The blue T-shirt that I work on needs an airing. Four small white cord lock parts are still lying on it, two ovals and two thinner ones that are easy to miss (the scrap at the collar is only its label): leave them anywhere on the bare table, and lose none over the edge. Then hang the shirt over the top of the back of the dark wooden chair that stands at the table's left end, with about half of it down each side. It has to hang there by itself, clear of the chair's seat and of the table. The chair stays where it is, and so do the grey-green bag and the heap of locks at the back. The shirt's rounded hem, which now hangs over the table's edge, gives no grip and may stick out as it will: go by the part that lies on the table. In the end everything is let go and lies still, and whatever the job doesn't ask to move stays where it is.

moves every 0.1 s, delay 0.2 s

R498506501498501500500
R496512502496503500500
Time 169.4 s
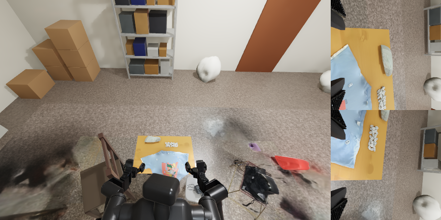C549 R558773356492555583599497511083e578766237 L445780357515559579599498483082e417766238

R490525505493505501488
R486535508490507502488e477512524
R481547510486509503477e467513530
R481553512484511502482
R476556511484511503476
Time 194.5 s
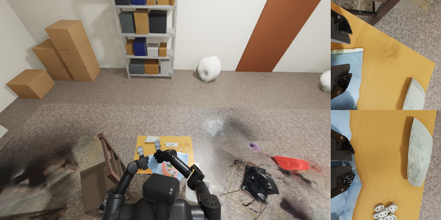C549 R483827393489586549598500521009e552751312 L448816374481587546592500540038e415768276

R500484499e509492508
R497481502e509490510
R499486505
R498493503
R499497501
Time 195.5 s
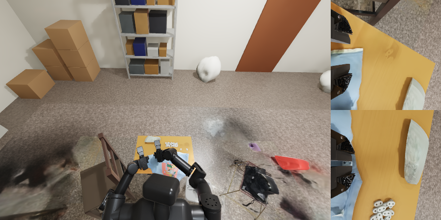C549 R484822392490587549598499521009e555749314 L448816374481587546592500540038e415768276

hold
hold
R501499509
R501499518501500501493
R503498536504501501493
R504498547505501501493
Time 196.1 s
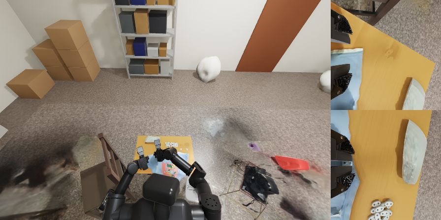C549 R484821393489587549598500522009e555748315 L448816374481587546592500540038e415768276

R505506541503501500493
R506516530502501499493
R504520513
R511516510503499496493
R506510504501499498516
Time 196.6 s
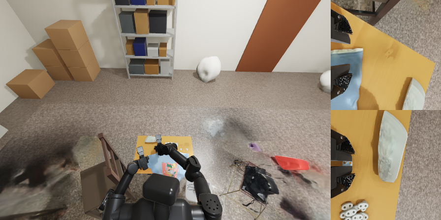C549 R483824410486584553598503520009e547738322 L448816374481587546592500540038e415768276

R503504501500500498516
R502501501500500498514
R501501501500500499506
hold
hold
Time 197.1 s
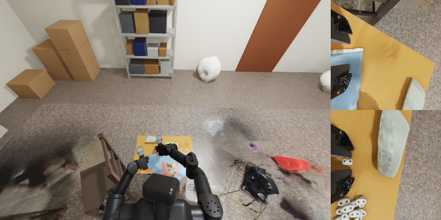C549 R486827412488583555598500521023e546734324 L448816374481587546592500540038e415768276

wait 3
R500492500 L500507501500501500500
R500484500 L500515501
R506471498 L499522500
R512464493 L500526500
R528469484500501501500 L500520499
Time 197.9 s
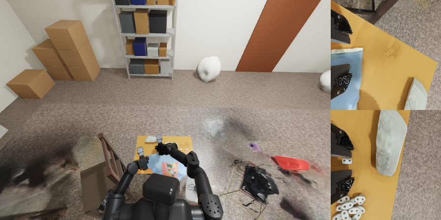C549 R487823412489583554598500520023e550733325 L448820375481587546592499539038e415768276

R539477475499502501500 L501513499
R550485468498503501500 L502505500500500500462
R550486466498502501500 L501502500500500500462
R551486466499502501506 L502500501500500500471
R551486466499502501506e555503468 L500501499500500500490
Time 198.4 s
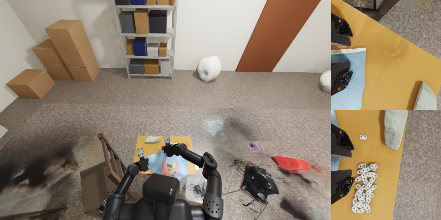C549 R504812403492584554599499516023e574732323 L447827375481587546592500539029e415768275

R552486466498503500506e551501465 L501501499500500500491
R553486467498503500500 L501501499500500500491e504502498
R554485467499503501500
R555486467499503500500
R549488469499502500500 L502491499
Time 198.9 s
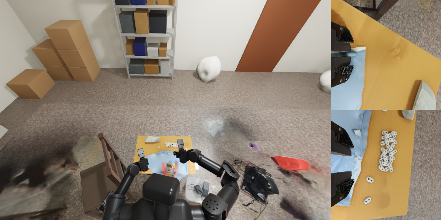C549 R532805387495585552599500511029e601730307 L448827375481586546592500538009e416768275

R544488472499502500500 L503483499
R532492479 L504476502
R520494486499501501500 L504474504
R507498493e505499490 L503482505
R502499498e501504496 L501491505
